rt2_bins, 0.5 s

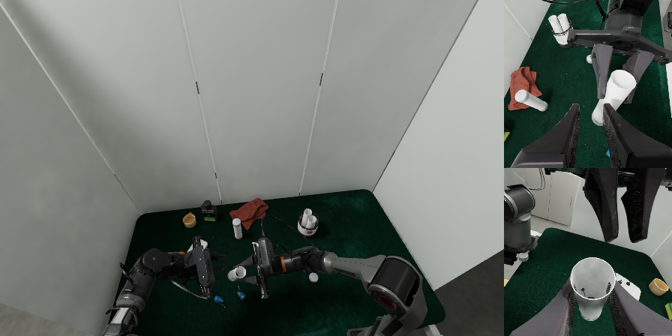R 197 79 224, 0 97 -25, 95 8 31, 31. L 215 128 274, 28 -72 -64, -96 -22 -17, 24. Camera -80 37 975, 70 -4 -71, -8 -100 -3

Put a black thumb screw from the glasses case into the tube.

0 128 128 128 128 128 128 255 160 149 99 149 148 146 193
